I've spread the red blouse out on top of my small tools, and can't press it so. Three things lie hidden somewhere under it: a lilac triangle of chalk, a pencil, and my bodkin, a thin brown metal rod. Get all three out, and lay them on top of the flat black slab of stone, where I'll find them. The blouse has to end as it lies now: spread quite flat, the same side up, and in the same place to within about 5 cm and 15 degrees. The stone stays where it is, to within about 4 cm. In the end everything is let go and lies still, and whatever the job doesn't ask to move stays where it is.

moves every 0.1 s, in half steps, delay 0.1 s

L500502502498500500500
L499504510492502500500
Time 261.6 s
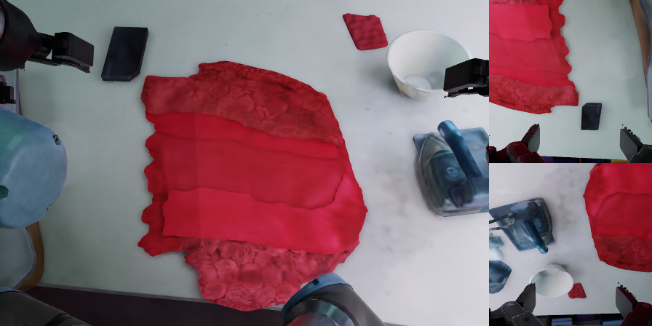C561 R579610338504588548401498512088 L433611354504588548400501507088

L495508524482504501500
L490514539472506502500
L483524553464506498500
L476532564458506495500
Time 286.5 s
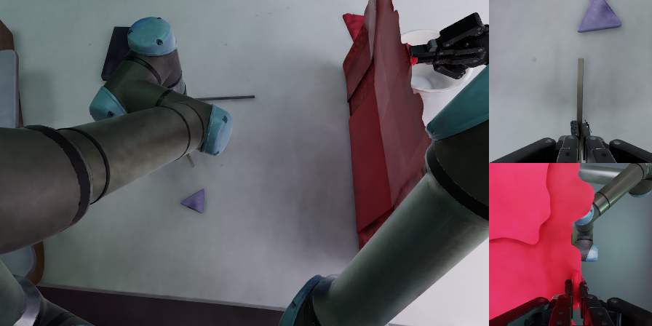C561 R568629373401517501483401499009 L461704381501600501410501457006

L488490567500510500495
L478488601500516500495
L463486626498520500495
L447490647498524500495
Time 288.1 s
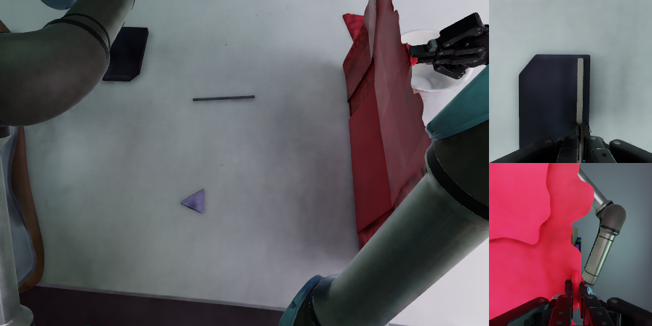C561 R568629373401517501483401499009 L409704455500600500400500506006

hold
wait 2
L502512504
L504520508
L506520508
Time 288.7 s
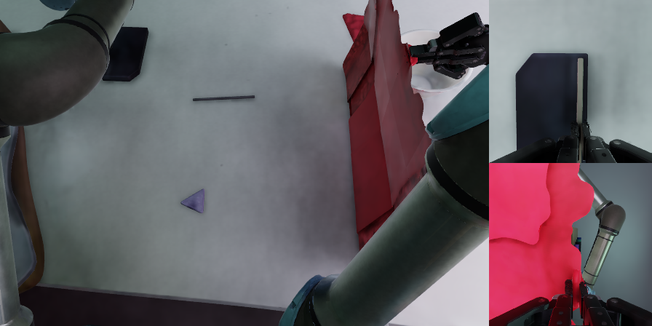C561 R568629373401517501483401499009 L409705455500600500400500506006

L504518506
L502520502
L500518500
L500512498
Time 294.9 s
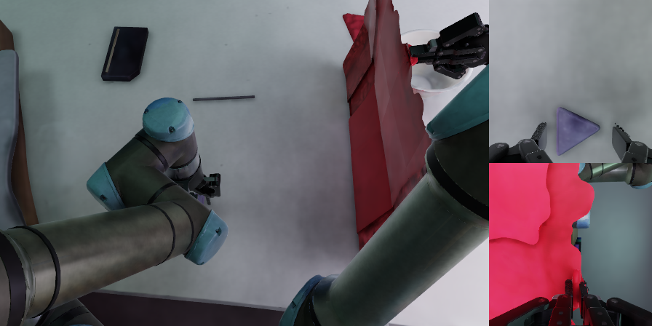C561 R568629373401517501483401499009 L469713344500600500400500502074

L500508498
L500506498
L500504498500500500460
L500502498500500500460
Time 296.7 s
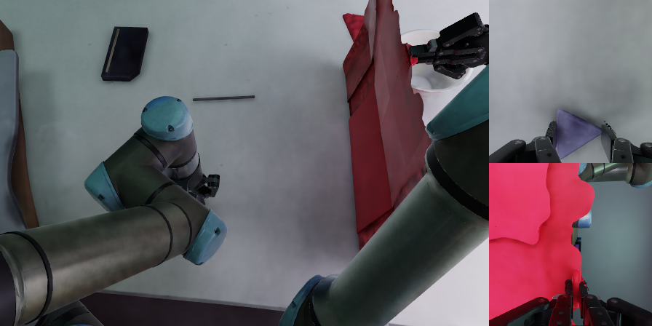C561 R568629373401517501483401499009 L469708344500600500400500502052

L502480500
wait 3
L502498506
L505492520
L510486541
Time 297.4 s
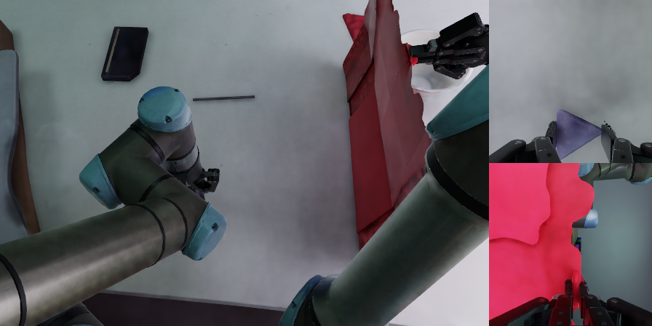C561 R568629373401517501483401499009 L470705345500600500400500502052

L516480565
L519476589
L521474609
L517472625500502500490
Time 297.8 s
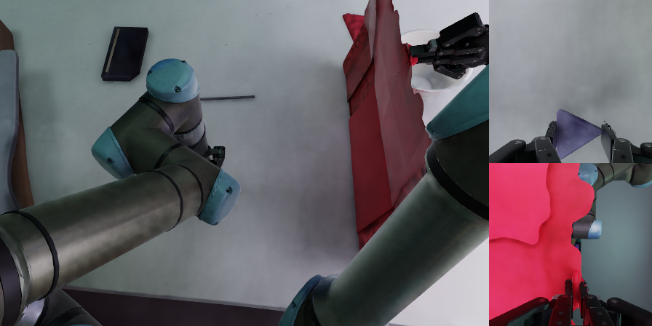C561 R568629373401517501483401499009 L473700360500600500400500502052

L510472642
L501474654
L490480667
L476486672
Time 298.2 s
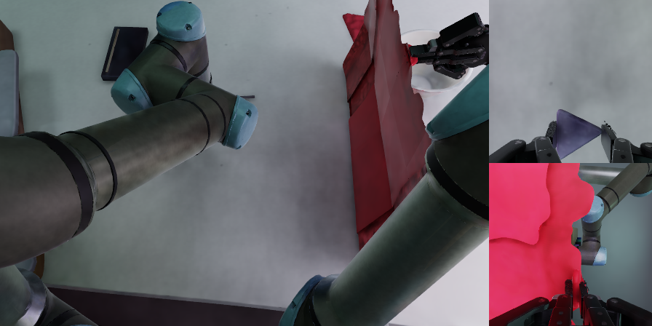C561 R568629373401517501483401499009 L474695388500600500400500503052

L462492677498502500490
L448498673
L434504670
L419510661
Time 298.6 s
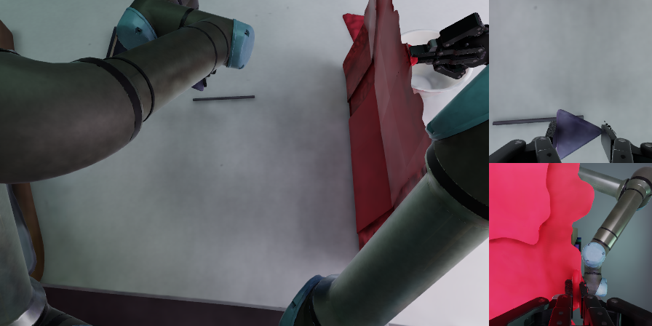C561 R568629373401517501483401499009 L467694417500600500400500504052

L409516652
L402522640500502500490
L397526622
L396528606
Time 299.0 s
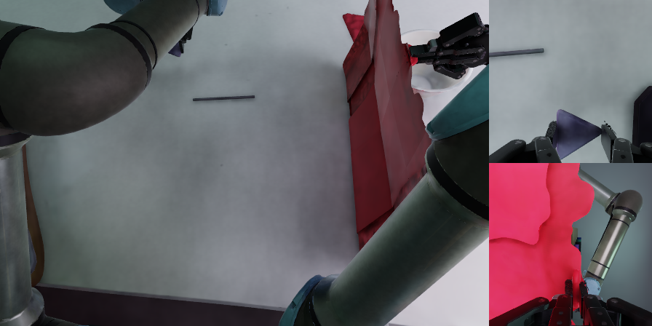C561 R568629373401517501483401499009 L448697448500600500400500505052

L397528590
L404528574
L413526559
L429524544
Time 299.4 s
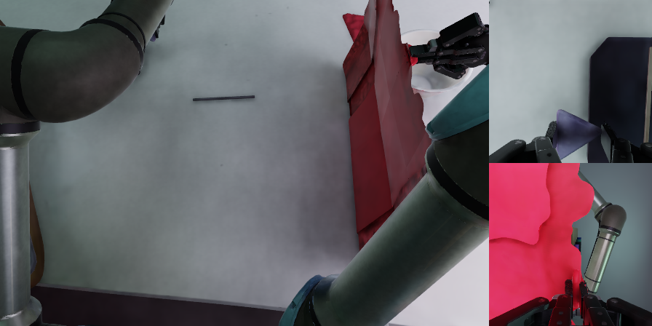C561 R568629373401517501483401499009 L430702463500600500400500505052

L446518529500502500490
L467512516
L486506505
L496502502
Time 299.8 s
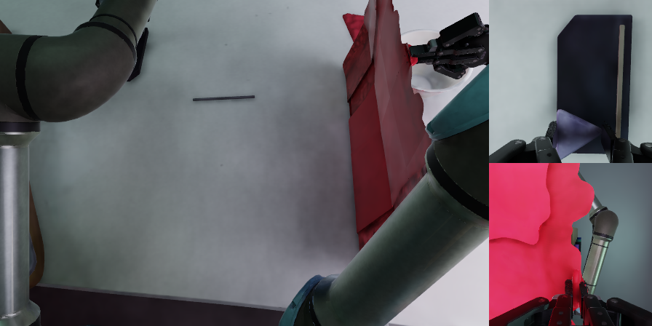C561 R568629373401517501483401499009 L423704467500600500400500506052

hold
hold
hold
hold
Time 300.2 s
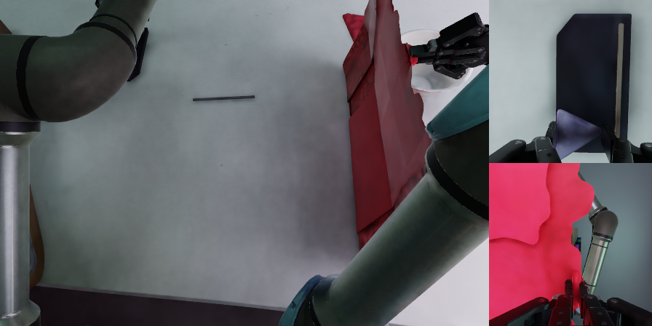C561 R568629373401517501483401499009 L423704467500600500400500506052

L500514498
L500524498
L500522498
L500518500
L500518500
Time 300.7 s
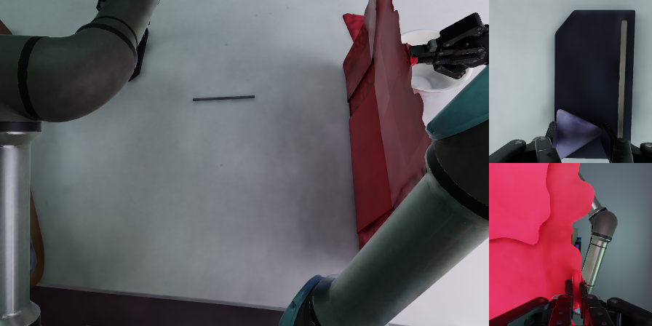C561 R568629373401517501483401499009 L423707467500600500400500506052

L500518500
L500512498
L500506498500500500514
L500504498500500500509
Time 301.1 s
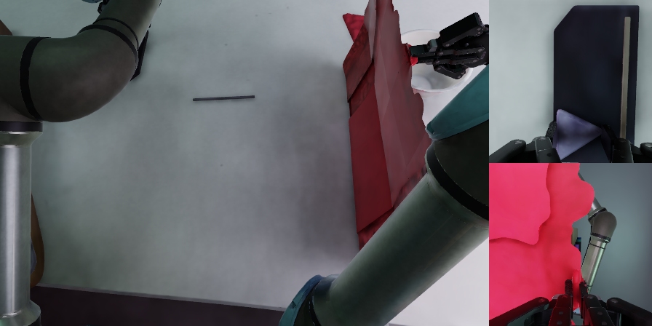C561 R568629373401517501483401499009 L423710467500600500400500506052

L500502500500500500509
hold
hold
hold
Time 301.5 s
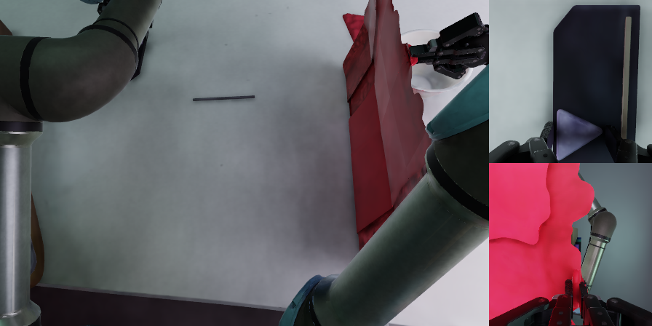C561 R568629373401517501483401499009 L423710467500600500400500506061

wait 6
L500484500
L500470500
L500450500500500500473
L500440502500500500473
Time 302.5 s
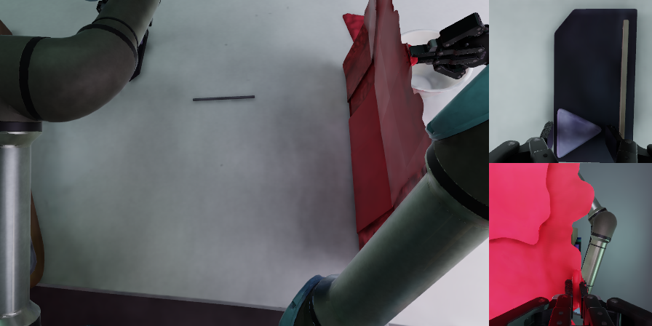C561 R568629373401517501483401499009 L423706467500600500400500506059

L500456502500500500475
L500480502500500500492
L500494500
L500494500
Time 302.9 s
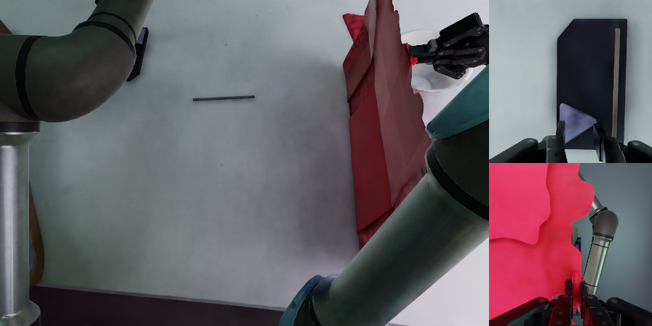C561 R568629373401517501483401499009 L423701467500600499400500506034

hold
hold
hold
hold
hold
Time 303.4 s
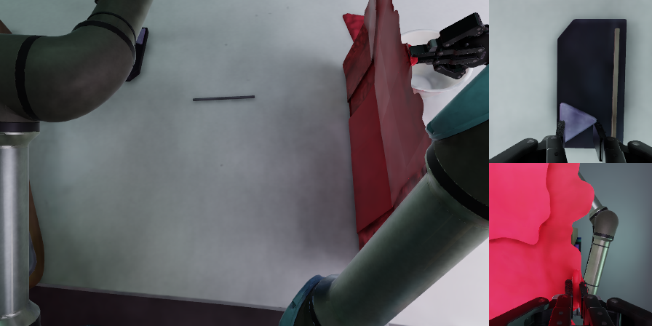C561 R568629373401517501483401499009 L423701467500600499400500506034

hold
L508500498500504500500
L528502492500514500500
L559502480502530500500
L586504469502546500500
L609504453500560500500
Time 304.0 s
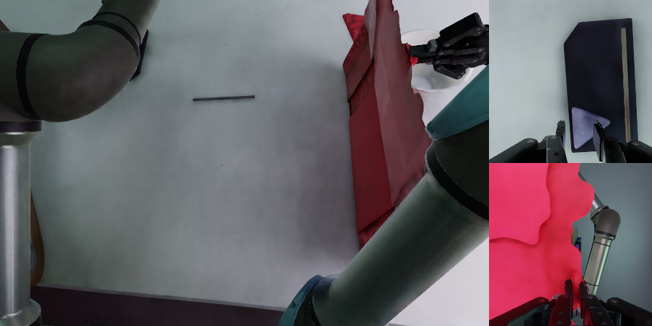C561 R568629373401517501483401499009 L432701463500600500402500522034

L623506441500570500500
L632508426500576500500
L633508414502580500500
L632510402500584500500
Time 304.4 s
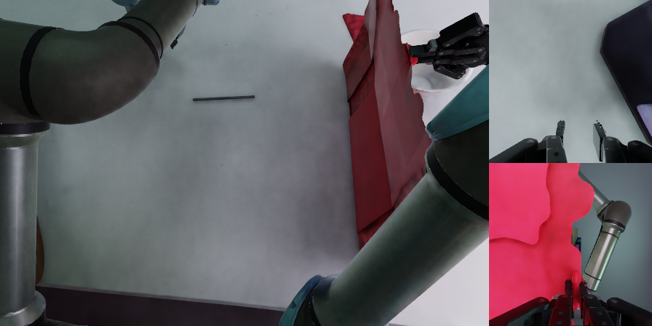C561 R568629373401517501483401499009 L455703451500600500423500564034

L622510395500584500500
L610512393500580500500
L594512394500574500500
L578512403500566500500
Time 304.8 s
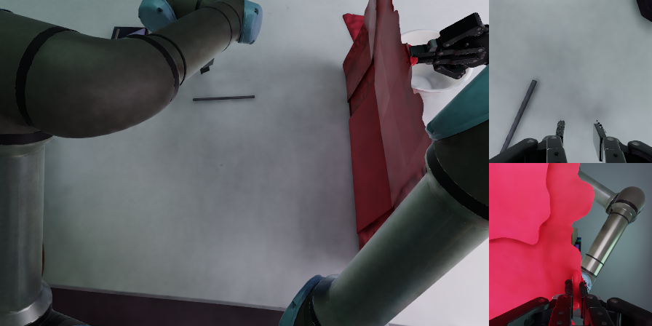C561 R568629373401517501483401499009 L476705431500600500465500594034

L561510414500556500500
L544506435502542500500
L526504460500526500500
L511502483500512500500
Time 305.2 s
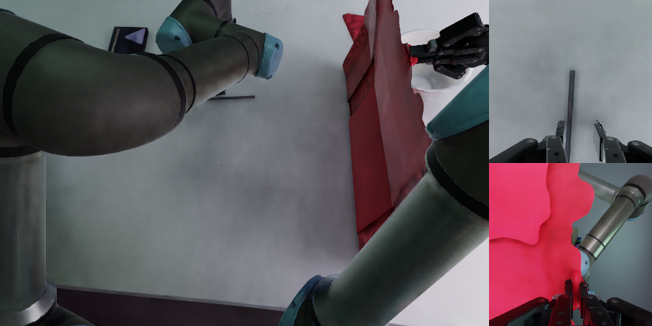C561 R568629373401517501483401499009 L485707418500600500494500600034

L502502498
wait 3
L506506500
L508514498
L510520495500498500500
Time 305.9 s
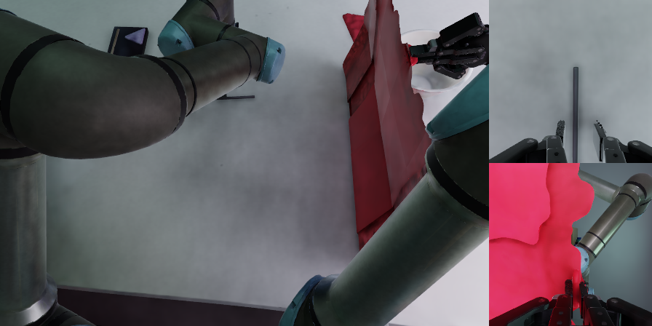C561 R568629373401517501483401499009 L485707417500600500495500600034

L510524493
L506524496
L502528496
L500522498
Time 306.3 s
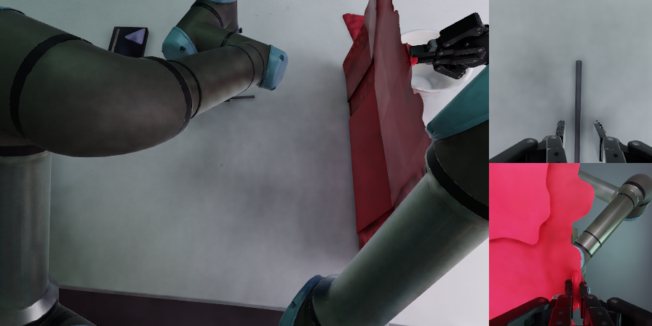C561 R568629373401517501483401499009 L487711417500600500495500600034

L500518498
L500510500
L500508498
L500506498500500500466
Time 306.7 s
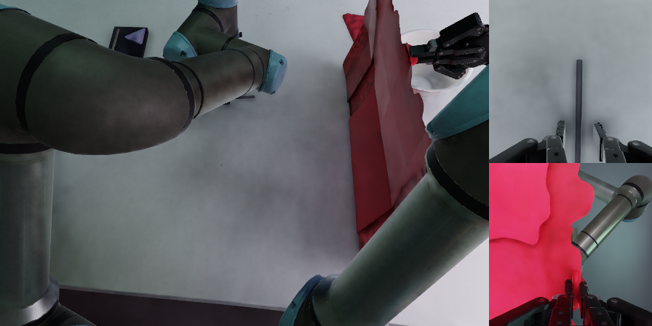C561 R568629373401517501483401499009 L487713417500600500495500600034

L500504498500500500466
L500504500500500500467
L500504500500500500485
L500502500500500500493
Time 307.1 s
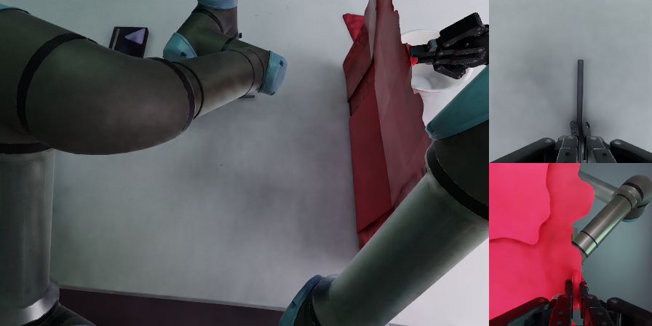C561 R568629373401517501483401499009 L487713417500600500495500600006

L500502500500500500494
L500502498500500500494
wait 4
L500490498
L500478498
L500452500
L502432502
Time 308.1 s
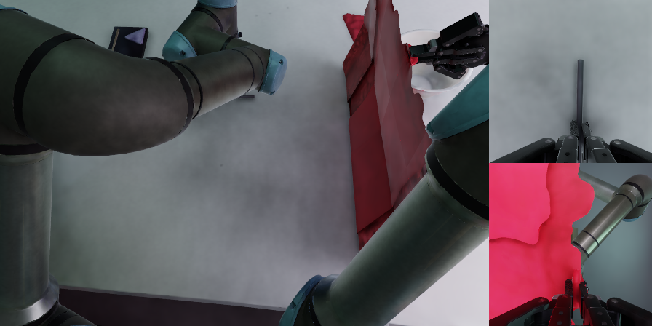C561 R568629373401517501483401499009 L487710416500600500495500600006

L502448502
L500478502
hold
hold
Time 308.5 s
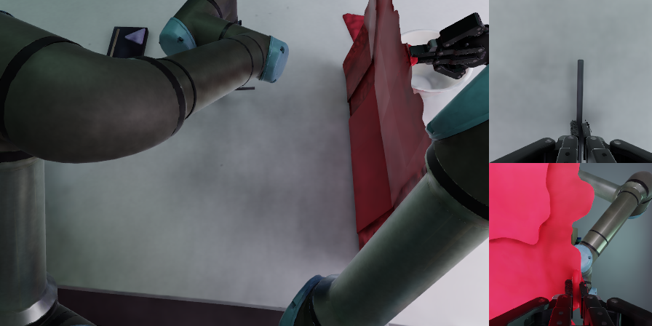C561 R568629373401517501483401499009 L487704416500600500495500600006

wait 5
L496498506500496500494
L481498519500484500494
L460498538498470500494
L437498558498454500494
L416498573500442500494
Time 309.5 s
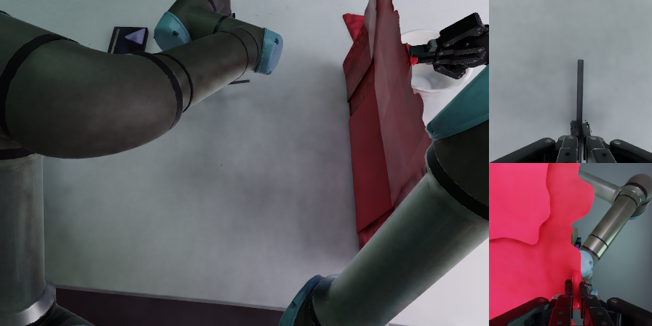C561 R568629373401517501483401499009 L481703423500600500479500598006

L397498582500430500494
L379498587500424500494
L365498586498420500494
L353500581498418500494
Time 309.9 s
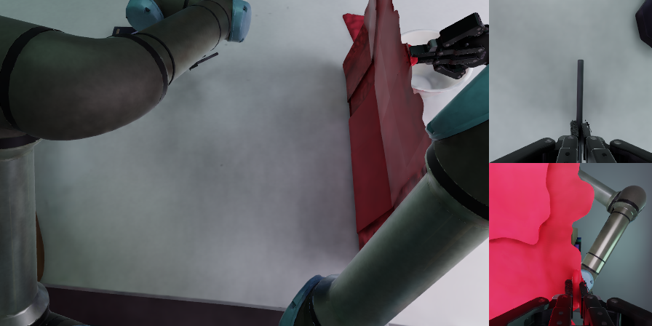C561 R568629373401517501483401499009 L460703439500600500436500577006

L346502573500416500494
L347502563500420500494
L355502553500426500494
L366502542498434500494
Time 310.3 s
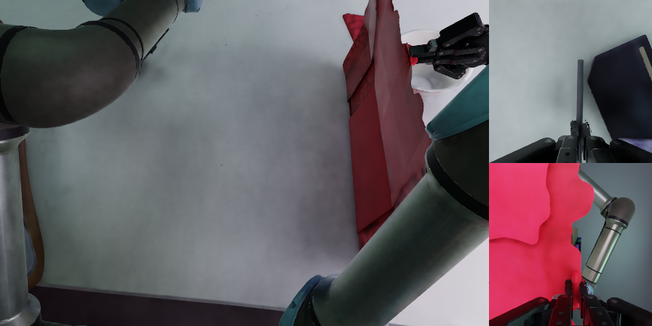C561 R568629373401517501483401499009 L431702451500600500407500536006

L386504529498444500494
L411504519500458500494
L446504509500474500494
L476502503500488500494
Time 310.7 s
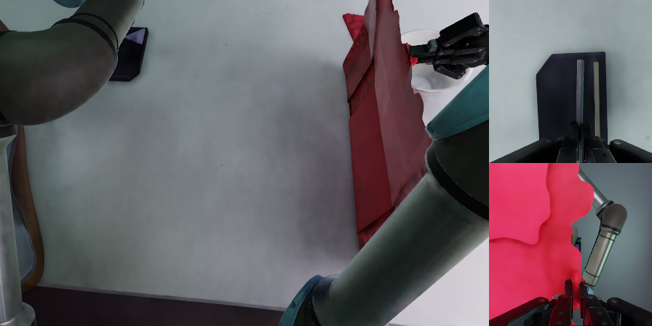C561 R568629373401517501483401499009 L414703456500600500400500507006

L494502500
hold
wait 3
L500512500
L500522500
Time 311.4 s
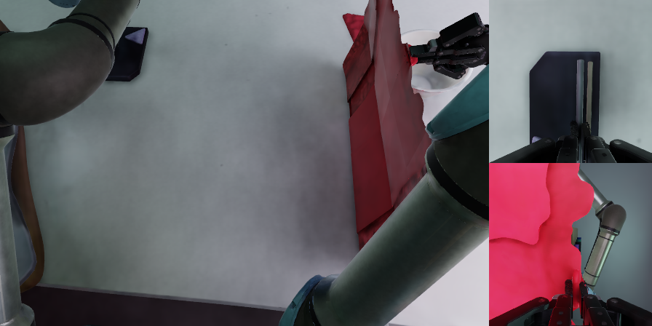C561 R568629373401517501483401499009 L413703456500600500400500505006

L500522500
L500520498
L500520498
L500518498
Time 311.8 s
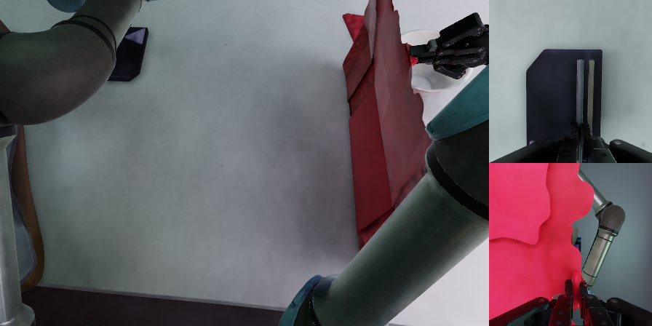C561 R568629373401517501483401499009 L413706456500600500400500505006

L500510500
L500504500500500500514
L500504500500500500509
L500500500500500500509
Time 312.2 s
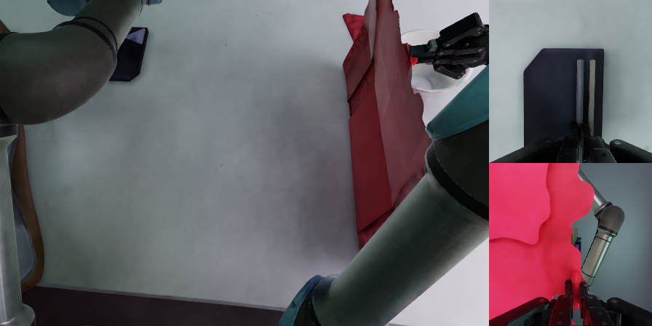C561 R568629373401517501483401499009 L413708456500600500400500505011

hold
hold
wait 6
L500486500
L500470500
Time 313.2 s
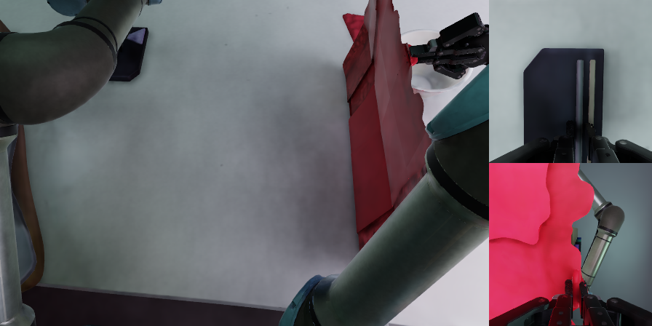C561 R568629373401517501483401499009 L413708456500600500400500505015

L500450500500500500540
L500440502500500500540
L500458502500500500540
L500480502502500500540
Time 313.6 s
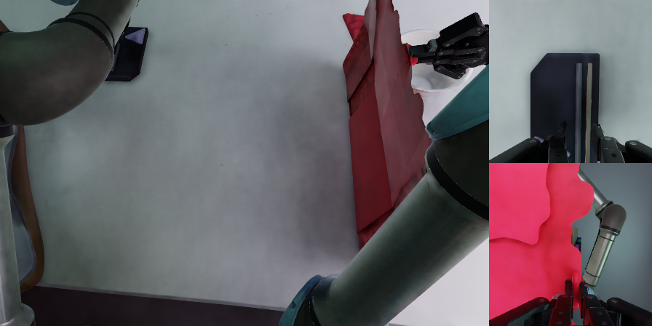C561 R568629373401517501483401499009 L413700456500600499400500505044

L500496500502500500540
L500496500502500500530
L500496500500500500517
hold
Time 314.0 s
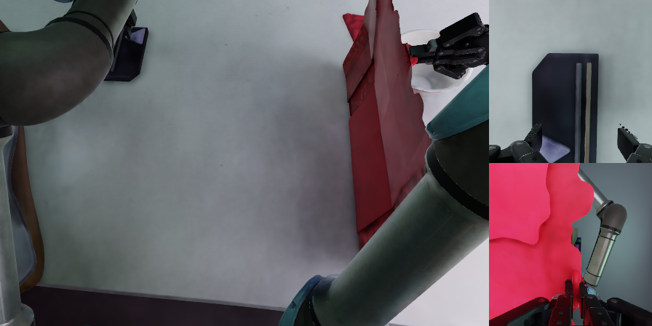C561 R568629373401517501483401499009 L413700456500600500400500505085

hold
hold
hold
L493484486498500496500
L475444443491502488500
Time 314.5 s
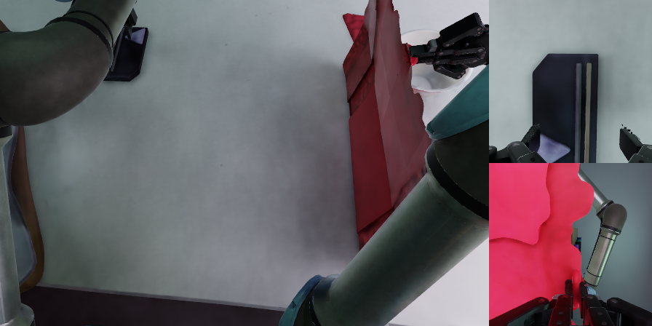C561 R568629373401517501483401499009 L413699455501600499400501505087

L451388381482502475500
L439340323478500463500
L443310287477496455500
L458304272481494451500
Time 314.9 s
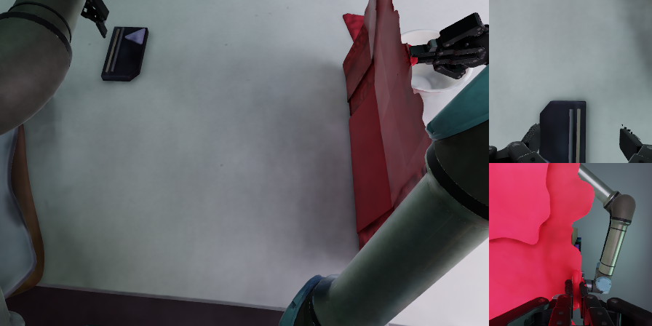C561 R568629373401517501483401499009 L405678432517598489402518504087

L477316283485492453500
L493350322492492460500
L501404386494494474500
L501458448497498488500
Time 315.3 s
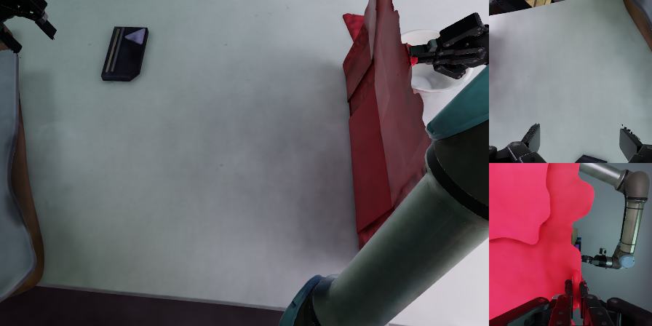C561 R568629373401517501483401499009 L400644393546587483411546497087

L501492488
hold
hold
hold
R477468491499498488492
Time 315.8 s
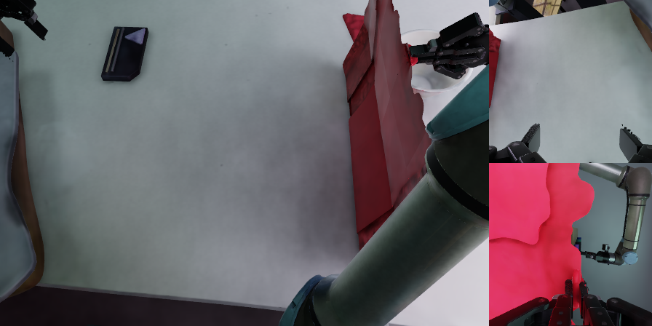C561 R568629373401517501483401499009 L401643392547586482412547496087

R457434485499496476492
R439406480500494466492
R441406481500492466492
R461440488501494478492
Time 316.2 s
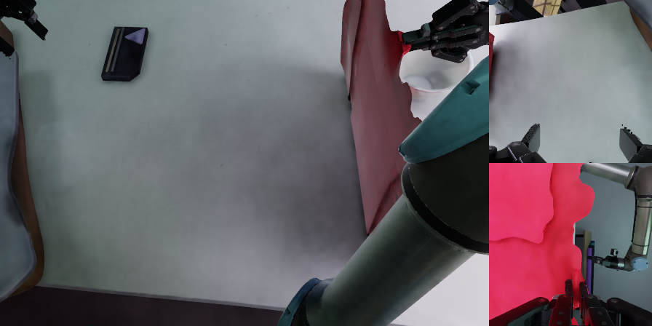C561 R559615370406534498466406499009 L401643392547586482412547497087

R486476495500498492492
hold
hold
hold
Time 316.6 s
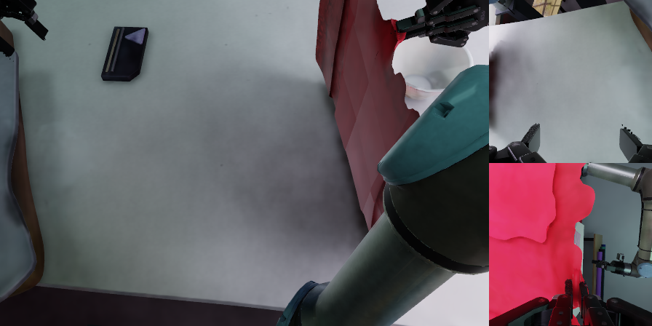C561 R557612370407538497462407499009 L401643392547586482412547497087

hold
R496504500
R484514501500498496492
R466528502497494490492
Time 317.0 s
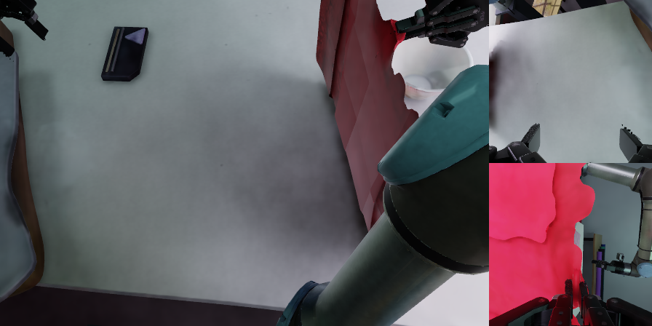C561 R557613370407538497462407499009 L401643392547586482412547497087

R448542503497492484492
R434554502495492480492
R422562503497492476492
R410566501496492474492
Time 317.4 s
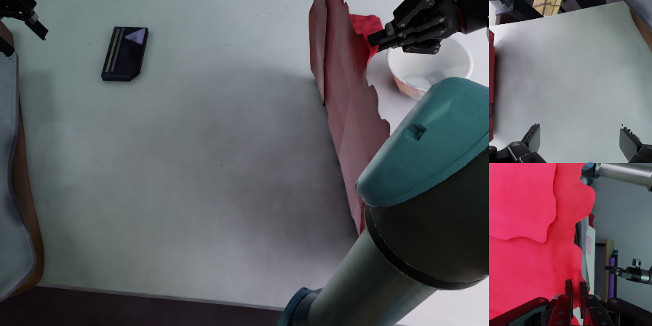C561 R547621371412546492454411499009 L401643392547586482412547497087

R404568498498492474492
R399570494500494474492
R397568492502496474492
R397564488504498474492
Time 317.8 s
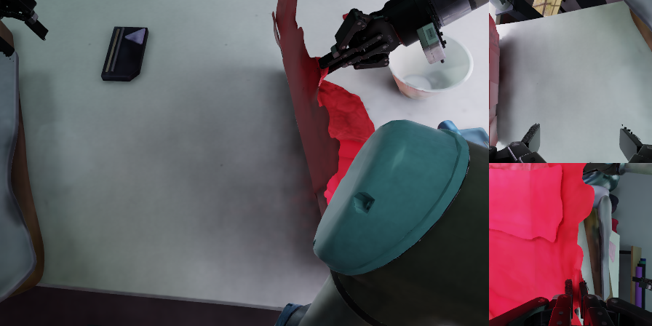C561 R527636370423562488438422497009 L401643392547586482412547497087

R401556484505498476492
R405550482507500480492
R413542481507500484492
R423534481509502485492
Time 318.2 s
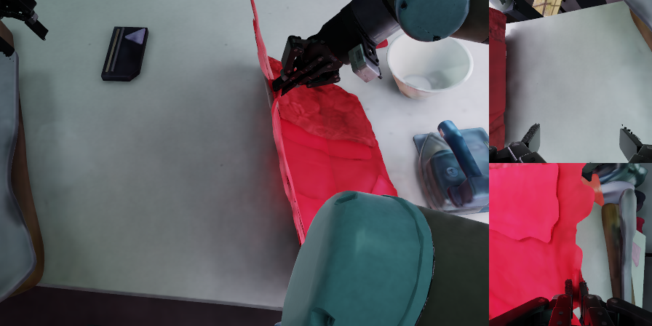C561 R511645368431571490429430494009 L401643392547586482412547497087

R437526482507502490492
R453518485506502492492
R471510490
R488504495
